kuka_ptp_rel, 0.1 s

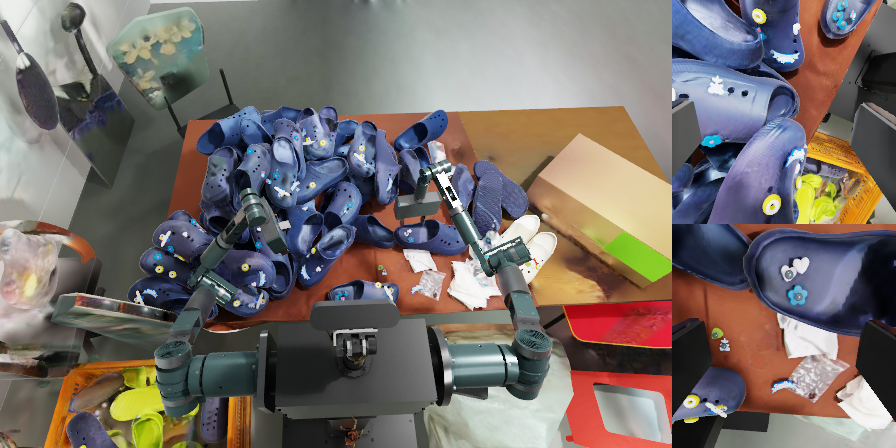R joints -33 77 55 -62 37 108 17, 585 -265 201, -1 -1 -100, 12 -99 1, 72. L joints -137 -87 132 -113 -49 129 -2, 441 206 351, 6 -15 -99, -93 -37 0, 78. Camera -170 33 1459, 52 -1 -86, -3 -100 -1

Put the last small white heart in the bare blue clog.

R: PTP_REL {A1 -0.57, A2 0.11, A3 1.22, A4 -1.44, A5 -1.00, A6 1.18, A7 0.05}
R: GRIP(80.0)
L: GRIP(78.1)
